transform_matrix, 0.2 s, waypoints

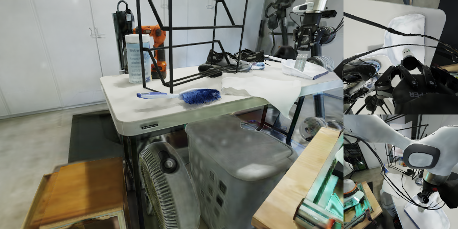R 564 373 133, -1 0 -100, -22 -98 0, 49. Camera -636 51 253, 59 68 -43, 75 -66 -1
matrix: 0.976 -0.219 -0.006 0.564 -0.219 -0.976 0.000 0.373 -0.006 0.002 -1.000 0.133; gripper: 0.049

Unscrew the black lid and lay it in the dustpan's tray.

matrix: 0.977 -0.211 -0.005 0.635 -0.211 -0.977 -0.007 0.364 -0.004 0.008 -1.000 0.133; gripper: 0.009
